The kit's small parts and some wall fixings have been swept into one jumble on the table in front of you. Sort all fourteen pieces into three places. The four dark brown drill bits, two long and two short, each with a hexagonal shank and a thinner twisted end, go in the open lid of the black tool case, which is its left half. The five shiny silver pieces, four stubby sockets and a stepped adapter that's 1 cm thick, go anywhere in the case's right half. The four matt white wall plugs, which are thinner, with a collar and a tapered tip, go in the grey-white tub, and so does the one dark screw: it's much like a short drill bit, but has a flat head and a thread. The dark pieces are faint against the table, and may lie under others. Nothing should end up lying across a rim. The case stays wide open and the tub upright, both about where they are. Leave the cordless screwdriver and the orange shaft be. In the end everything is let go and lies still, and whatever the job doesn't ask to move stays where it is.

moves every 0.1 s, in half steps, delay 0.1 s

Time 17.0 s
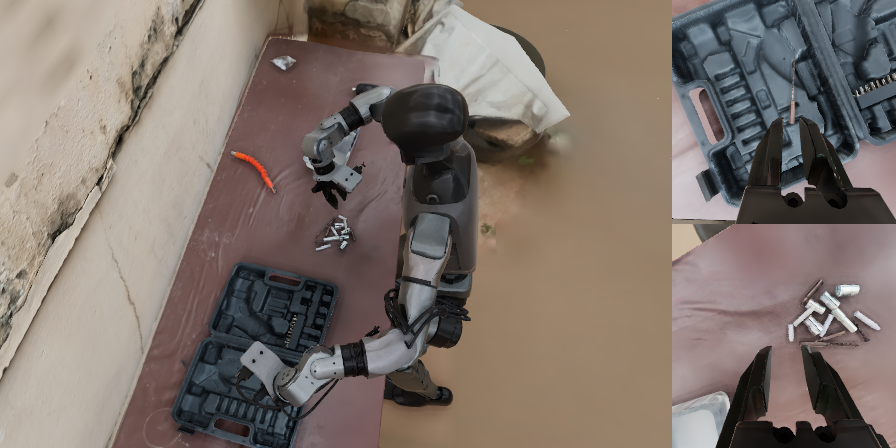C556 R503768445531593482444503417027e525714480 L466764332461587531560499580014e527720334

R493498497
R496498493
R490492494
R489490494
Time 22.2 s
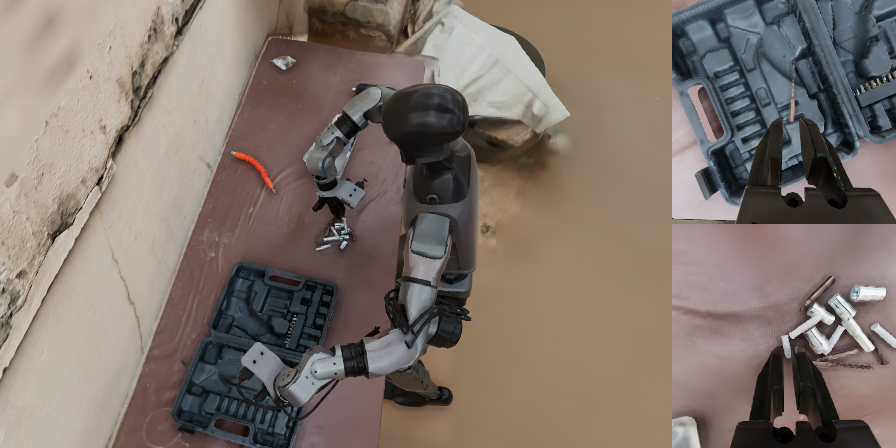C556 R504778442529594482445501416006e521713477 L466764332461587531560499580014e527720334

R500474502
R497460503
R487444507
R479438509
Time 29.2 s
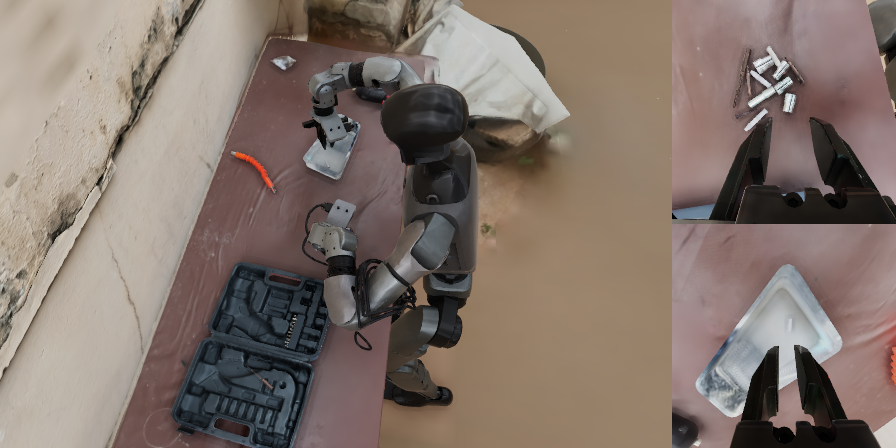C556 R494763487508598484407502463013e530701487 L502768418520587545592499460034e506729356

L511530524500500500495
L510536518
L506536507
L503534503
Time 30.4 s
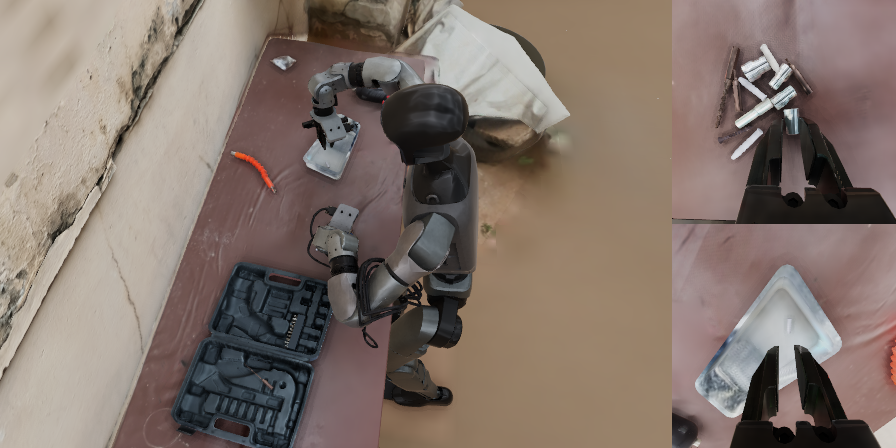C556 R494763487508598484407502463013e530701487 L504778422520587545592500460014e508733359

L504502499500500500487
L504502499500500500487
L504496499
L502490498
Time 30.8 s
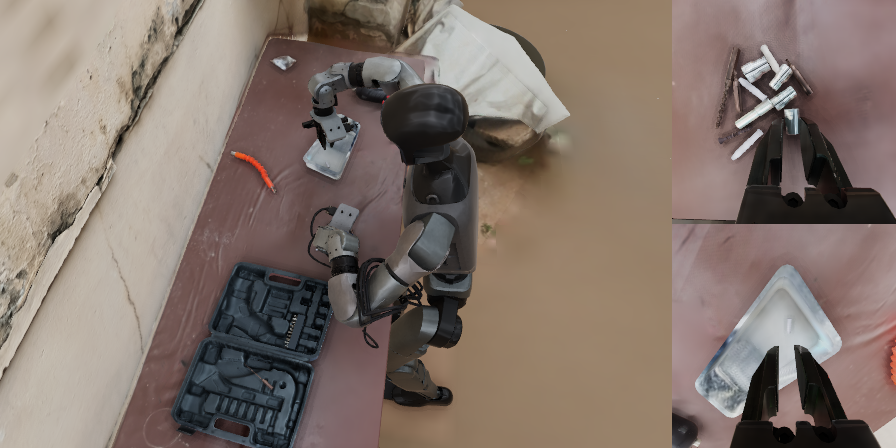C556 R494763487508598484407502463013e530701487 L504778422519587545592500460014e508733359

L499472494
L494456489
L487440478
L487434468
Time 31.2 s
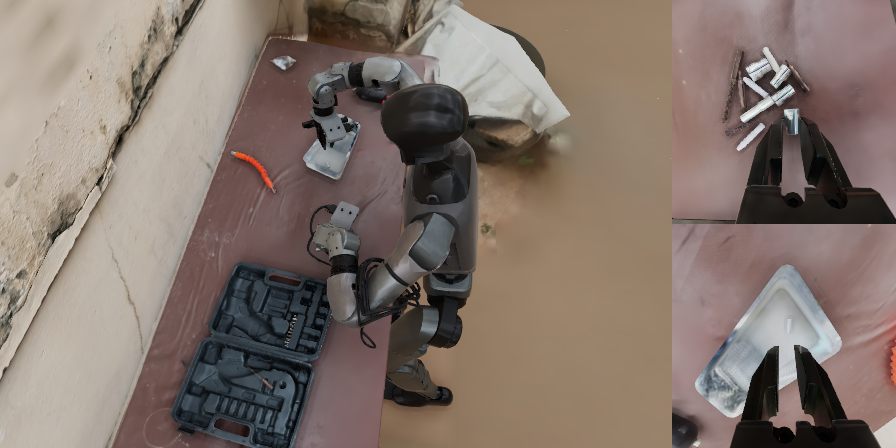C556 R494763487508598484407502463013e530701487 L503774421519588544592501460014e507732358

L491452477
L496474493
L500490502
L500494500
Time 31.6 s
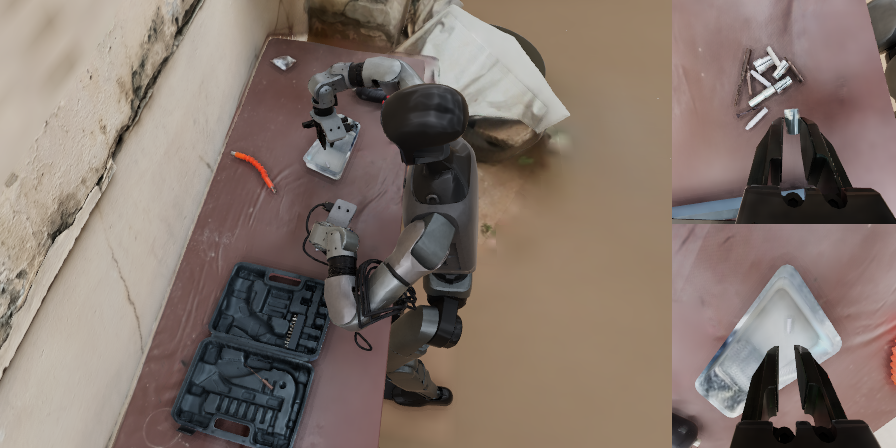C556 R494763487508598484407502463013e530701487 L502768417519588544592500460014e506728355

L498494500
L498496500
hold
hold
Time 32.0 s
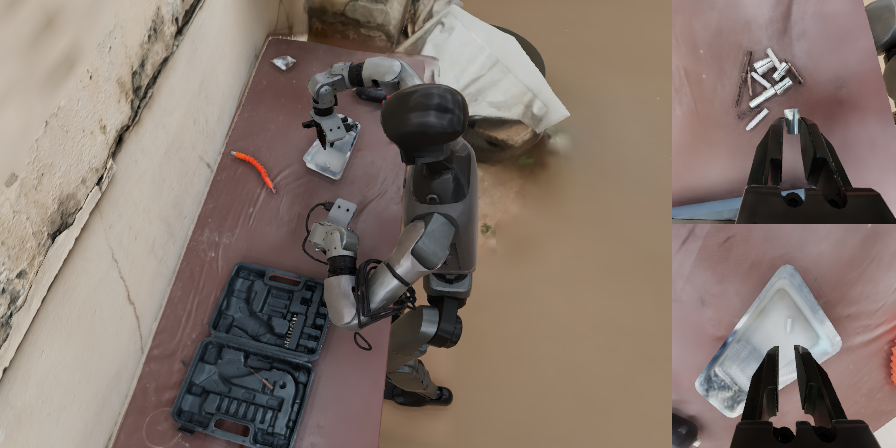C556 R494763487508598484407502463013e530701487 L502767418519587545592500460014e506728355

hold
L483498487500494500490
L468496474500488500490
R501500484 L450494460500480500490
R499502467498500498500 L443494453502478500490
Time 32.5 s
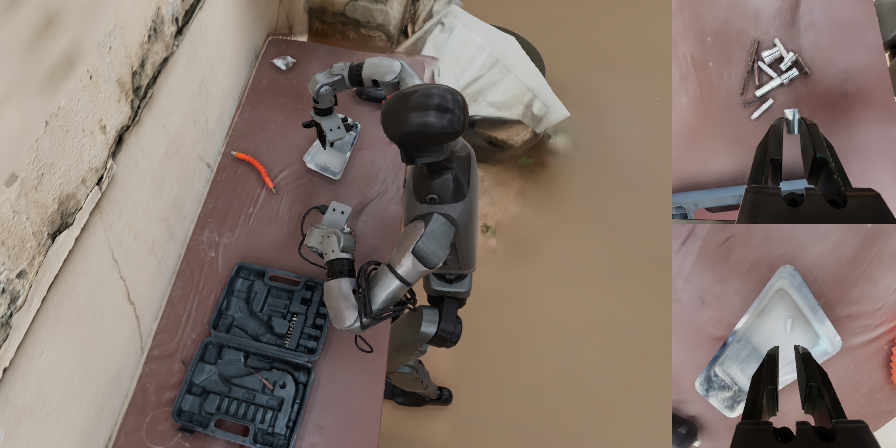C556 R494763487508598484407502463013e530701487 L498767414517588545594500465014e507727352

R499502459 L443494455502480500490
R500502453496502499500 L439492456502482500490
R498502445494502499500 L437492454502482500490
R499502439493502497500 L436494448502480500490
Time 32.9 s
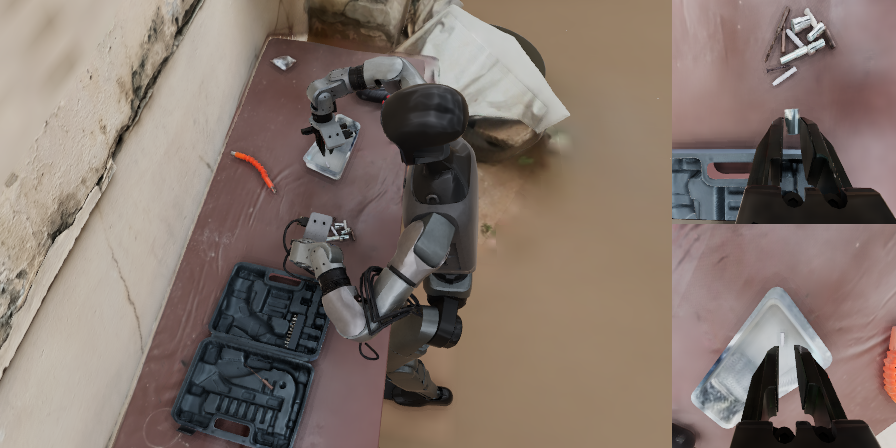C556 R494764480509598482407502463013e531700487 L488766406512587547597500476014e509724347

R497502439493502497500 L437494446502478500490
R497502437493502497500 L435492446502478500490
R497504439493502497500 L436494448502478500490
R498504435493502497540 L435502446500478500490
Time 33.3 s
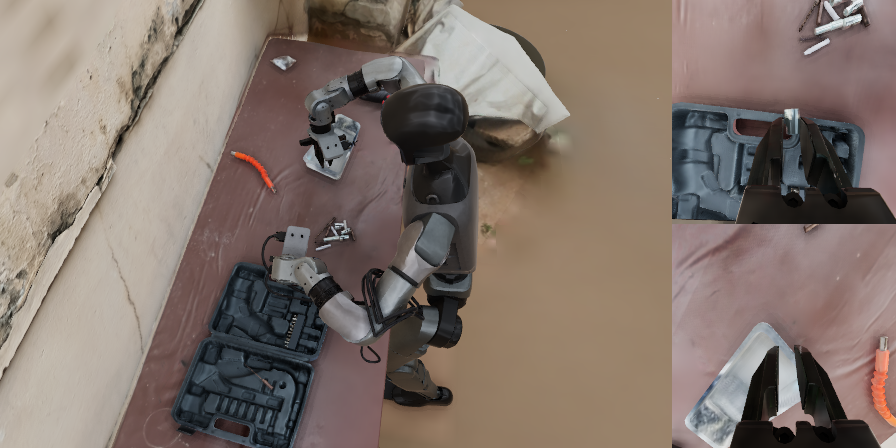C556 R493764471510597479406502465013e531700487 L477765397506587549599500488014e510721345

R497504431493502497540 L433510445500474500490
R498502445494502499530 L448510456500480500490
R498502443494502499511 L460524468500478502490
R499502439491504498500 L468536474498476502490
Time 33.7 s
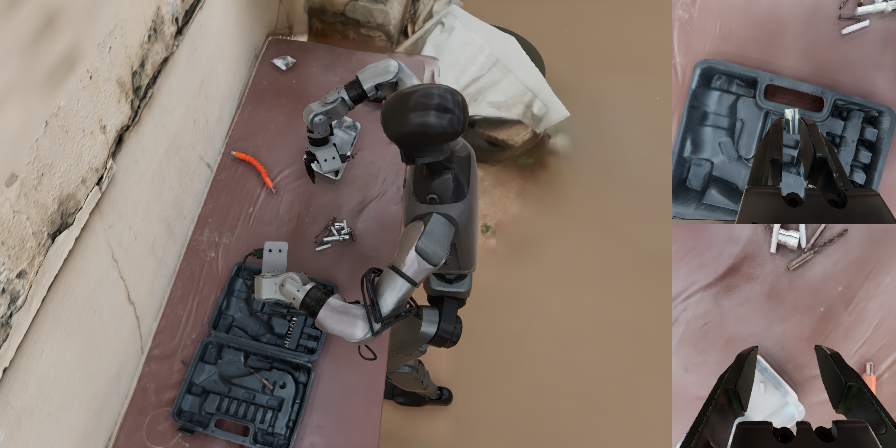C556 R493765461511596476406502466054e528701485 L468766389501587550600498502014e510721345

R497504429489502498500 L476540483498478502490
R497502431489504498500 L483536487498482502490
R496502433489502498500 L492522491498492502514
R496500433489502498500e484526485 L495510495498496502509
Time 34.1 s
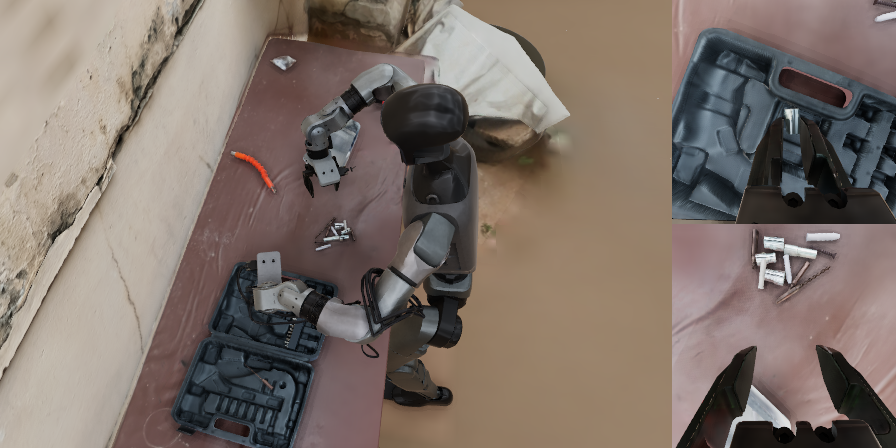C556 R492767450512595471405503469056e525703483 L465772387495587550599498513014e510724346

R495500438490502500500e484526485 L495500495498498502507
R492498442492504502500 L497496495
R491496451492502502500 L500482490
R493498450490502500500 L501466485
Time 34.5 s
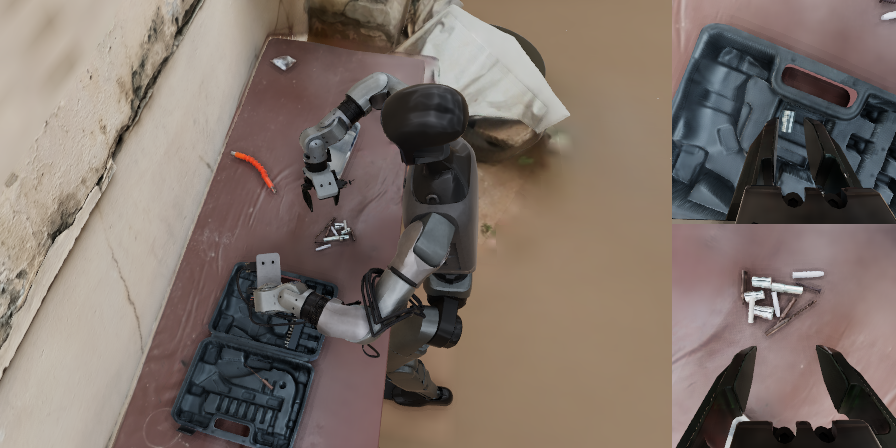C556 R492768440513593466404503471056e522706481 L464772386494587550599499514023e510724346

R494498452490502500500 L502454481
R495498456490504500500 L503452485
R496496470492504502500 L500462490
R496496472492502500500 L499480496
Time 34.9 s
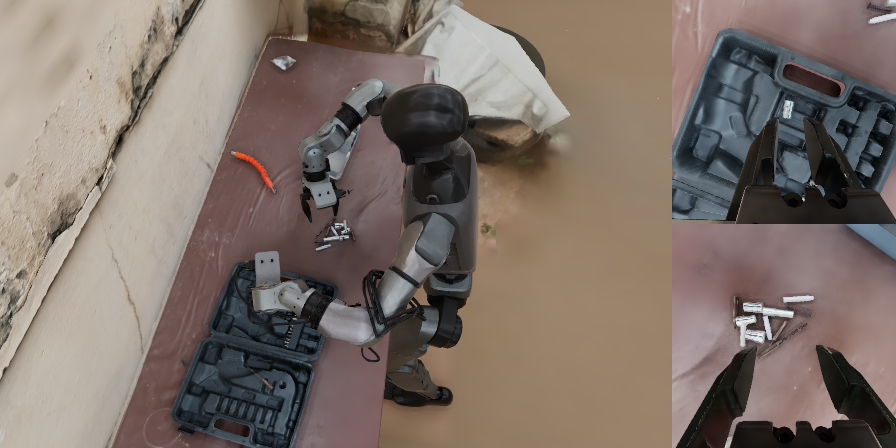C556 R492768433513591462404503472056e520708478 L464766383494587549599499514023e511721344

R498498470492502500500 L500492498
R498498474492500500500 L500496498
R495498478492502500500
R497496478492502500500
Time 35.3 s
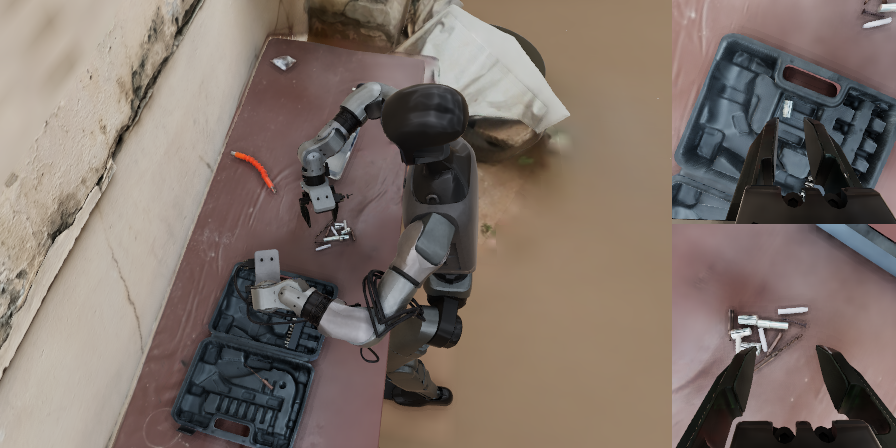C556 R491769430514590459404503474056e519710477 L464764383494587549599499514023e511720343

R497496476492502500500
R497496478492502500500
R497496478490502500500
R498496482492502502500
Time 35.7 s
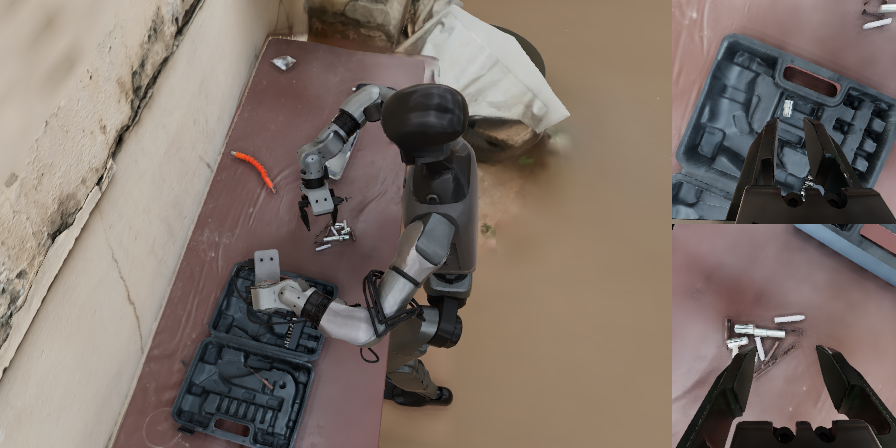C556 R491769427514589456403503476056e519711476 L464764383493587549599499514023e511720343

R498494482492500502500
R500494480494498501500
R500494482494498501500
R499496488
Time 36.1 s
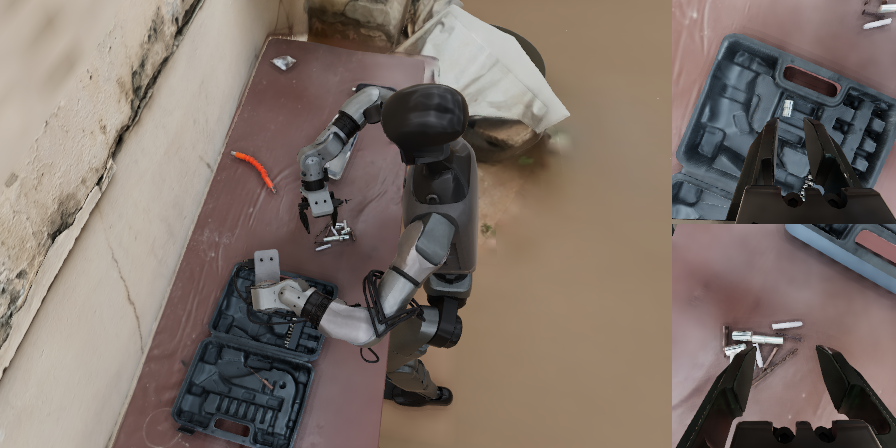C556 R491769425514587453403502476056e518712475 L464764383493587549599499514023e511720343

R498494492
R498494492
R498494492
R498494492
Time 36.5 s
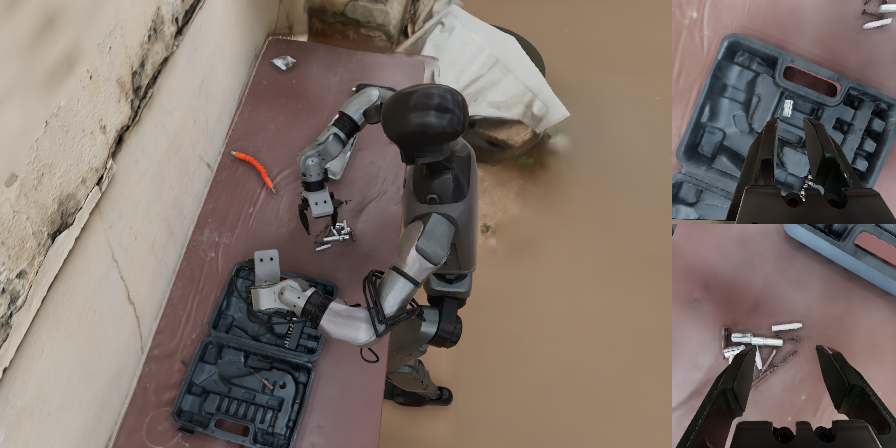C556 R491769425513587453403502476056e518712475 L464764383493587549599499514023e511720343

R501496494
R501498496
R502498498
hold
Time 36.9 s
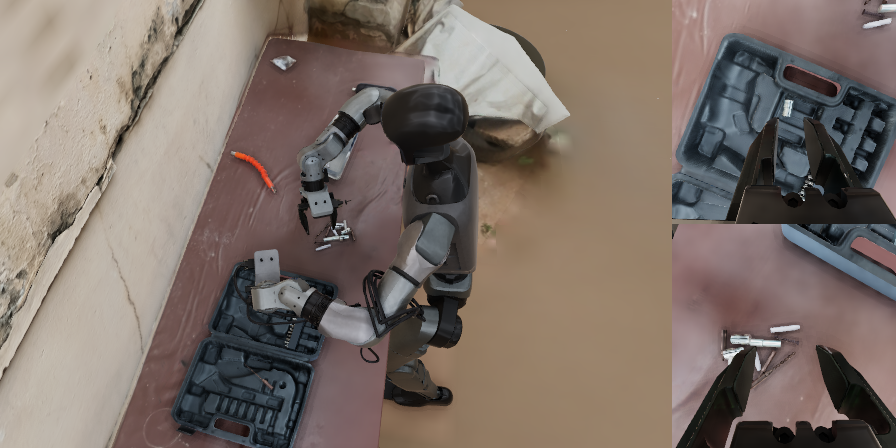C556 R491769424513587452403502476056e518712475 L464764383493587549599499514023e511720343

hold
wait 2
R501510487500502500491
R505520476500502500491
R504528472502502500495
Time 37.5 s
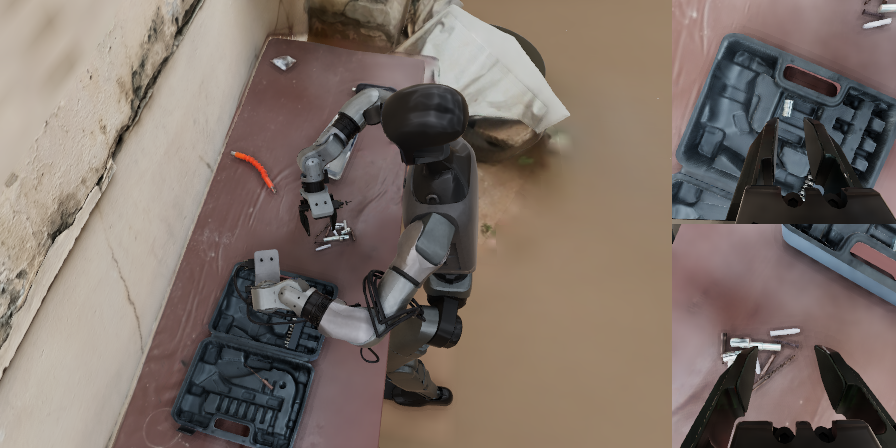C556 R491769422513586451403501476051e518713475 L464764383493587549599499514023e511720343

R504534479
R500538492
R500538502504504499500
R499532506
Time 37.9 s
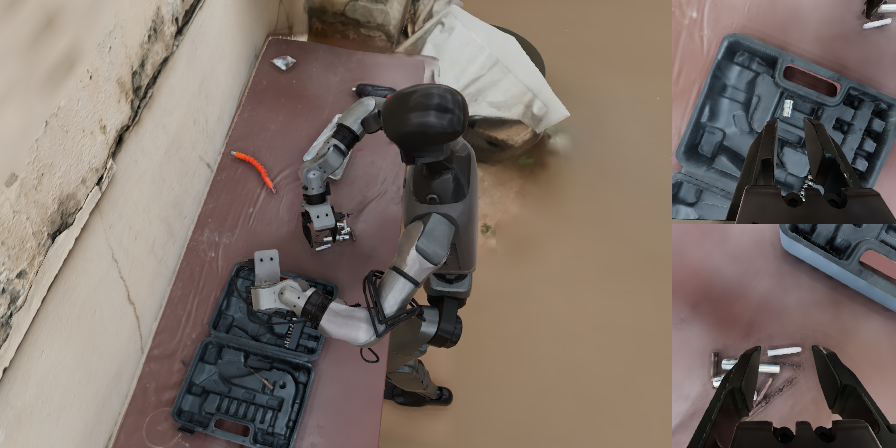C556 R492774418513586451403502477048e517716471 L464764383493587549599499514023e511720343

R499526504
R499522504
R499518504
R499512506502500502460
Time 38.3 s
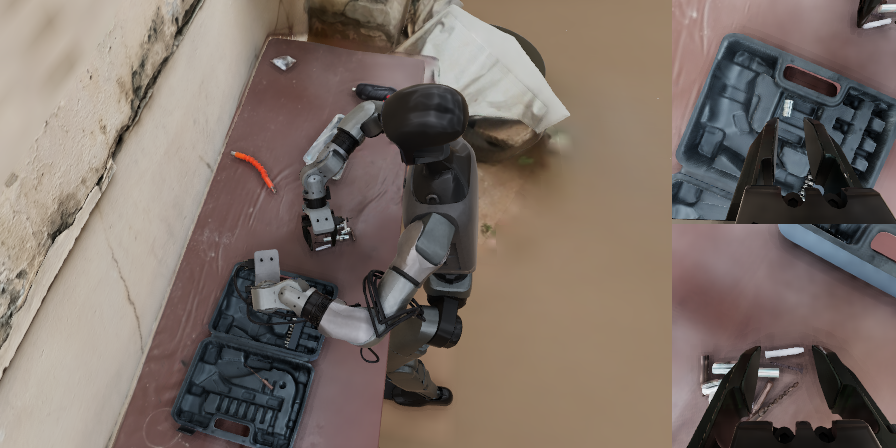C556 R492778418513586451403502478048e517718470 L464764383493587549599499514023e511720343

R501508506502500502460
R501506504502500502464
R501506504502500500464
R501506506504500499464
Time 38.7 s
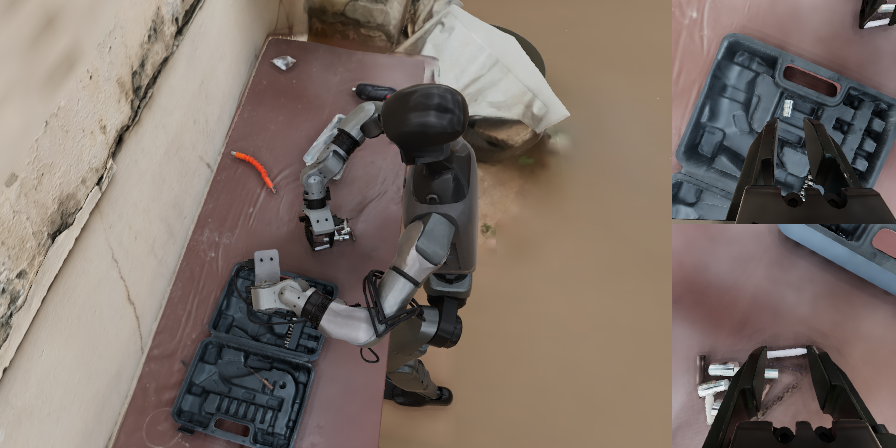C556 R492778418512586450402501478037e517718470 L464764383493587549599499514023e511720343

R501500506
R501494506
R500476510
R499458513
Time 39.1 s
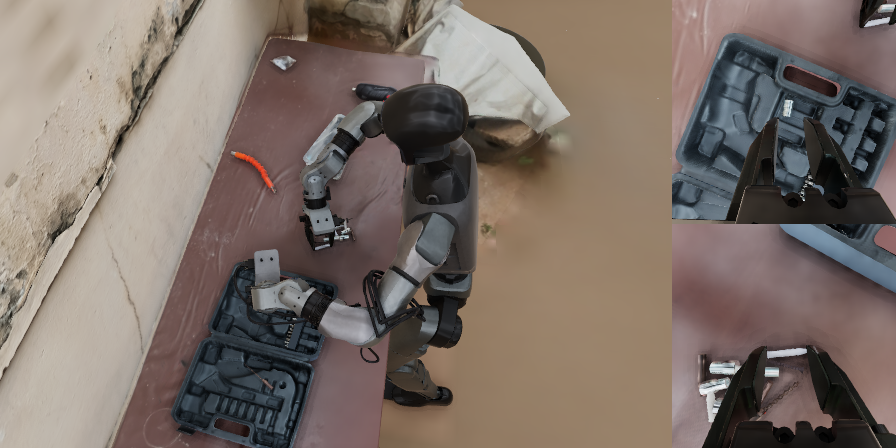C556 R492778419512587452402502478037e517717471 L464764383493587549599499514023e511720343

R494440520
R491430526
R494450518
R498472502
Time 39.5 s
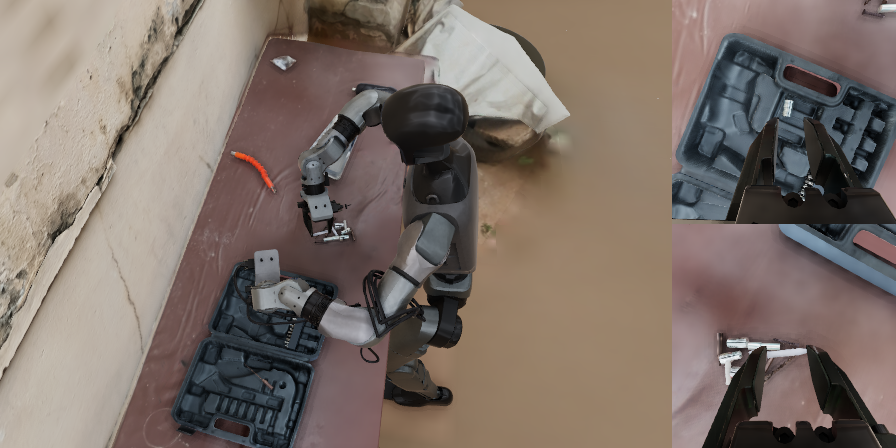C556 R490769425512588453402502479037e518712475 L464764383493587549599499514023e511720343

R500488492
R499490494
R497492495
R497490495
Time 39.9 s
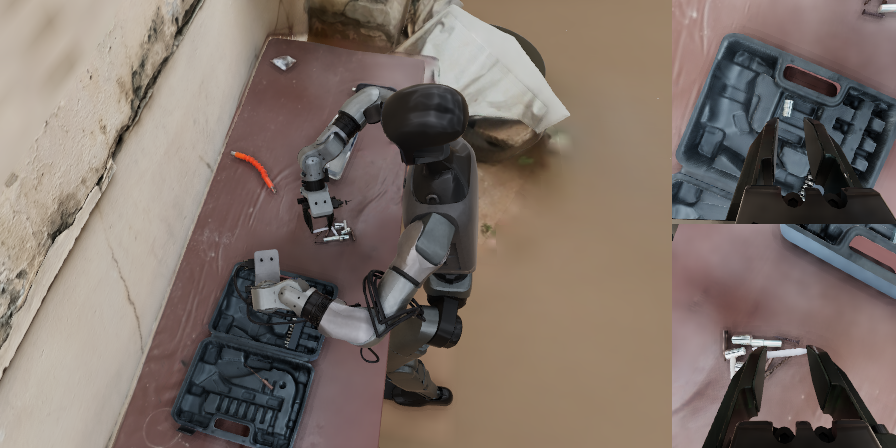C556 R491768424512587453402502478037e518711475 L464764383493587549599499514023e511720343

R497494497
R498496498
hold
hold
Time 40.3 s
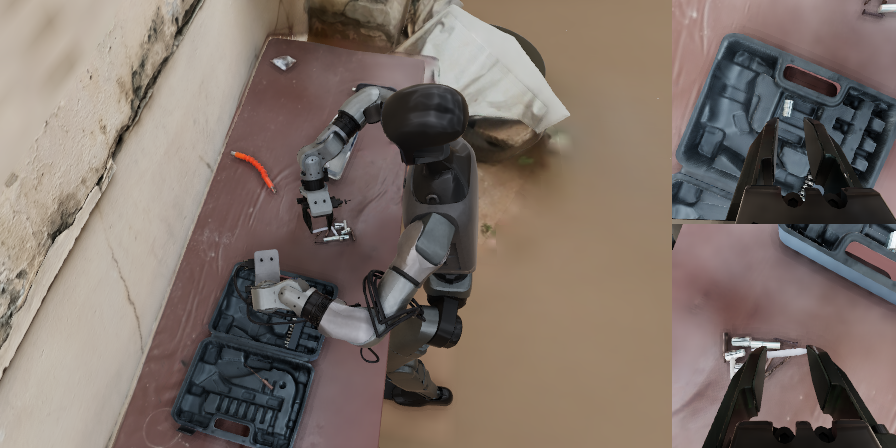C556 R491767424512587452402502478037e518711476 L464764383493587549599499514023e511720343

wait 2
R502498520502492502490
R507498541505482503490
R510498565509474504490 L509500514498508500500
R515500579511470504490 L518502529498514500500
R514500575511472504490 L524502534496518501500
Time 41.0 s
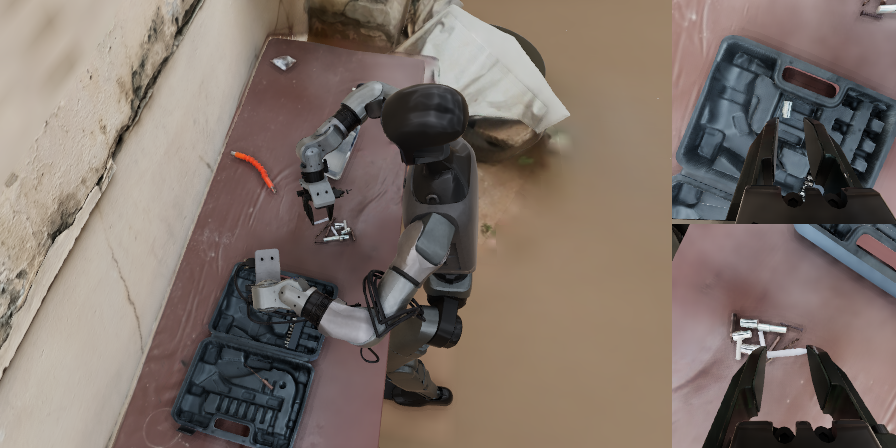C556 R492766433516588456406501467037e521709479 L465763385495587549599500511023e511720344

R516500576511472504490 L527504541496524499500
R517502580511470502490 L530504547496528501500
R518502584511472502490 L533506548496530499500
R518502584511472504490 L532506546494532501500
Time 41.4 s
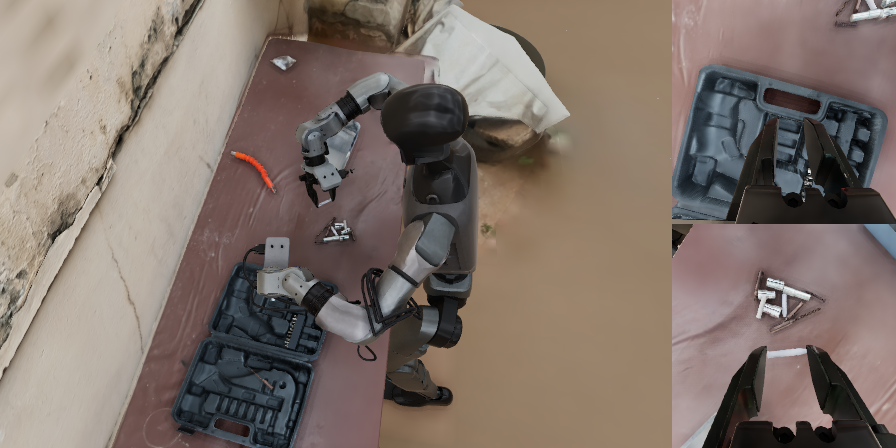C556 R493765444520591463412500453037e524706482 L470763391501587549600499499023e509720345

R519502588511472504490 L530506547494532501500
R518502586511472504490 L532508544494532501500
R519502588511472504490 L532508542494532501500
R519502590511472504490 L529506541494532501500
